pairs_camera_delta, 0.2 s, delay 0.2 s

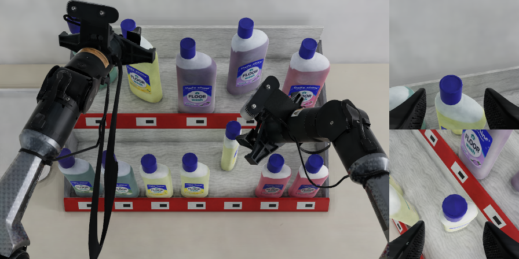R 110 -2 849, -51 4 86, 59 -72 38, 55. L -135 -180 803, 20 -56 80, 98 20 -10, 55. Camera 967, 0 -48 -88

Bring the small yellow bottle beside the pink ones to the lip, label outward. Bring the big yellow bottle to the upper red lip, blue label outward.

R: position x=-6 y=-3 z=+12 rotation rx=-0.3 ry=-3.9 rz=-5.9 grip=+1 | L: position x=-3 y=-4 z=+13 rotation rx=+0.1 ry=+1.0 rz=+1.0 grip=+1
